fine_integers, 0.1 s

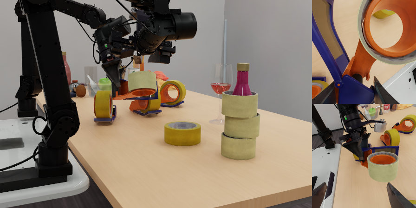R 243 -147 239, 3 92 -39, 97 -11 -19, 87. L 254 15 142, 13 -49 -87, -40 -82 40, 46. Camera -103 -1048 288, 41 89 -18, 91 -42 0
24309,-14744,23875,-16457,-12898,-8825,8708,25381,1541,14197,26018,-5106,3073,4597

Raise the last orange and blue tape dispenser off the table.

24298,-14749,23858,-16486,-12894,-8831,8779,23647,1192,15991,24203,-7025,3143,0
